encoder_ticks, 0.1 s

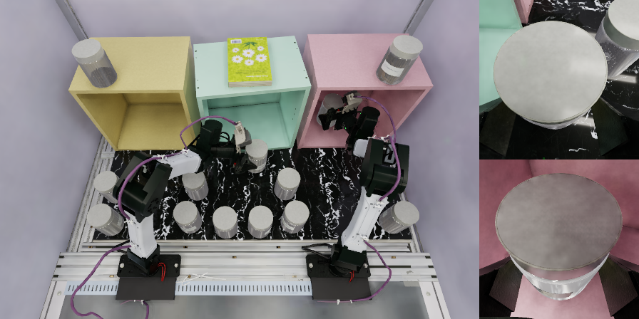R joints -15 122 68 40 -36 -8, 562 -346 101, 90 38 -19, 38 -92 -3, 81. L joints -30 111 62 21 49 21, 359 -36 103, 13 -94 -31, -99 -14 1, 81. Camera -144 4 974, 49 1 -87, 0 -100 -1
1883,3439,2825,2501,1635,1960,81,1707,3308,2755,2282,2609,2288,81

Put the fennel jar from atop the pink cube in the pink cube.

1895,3448,2843,2510,1623,1961,49,1702,3319,2748,2311,2634,2291,49
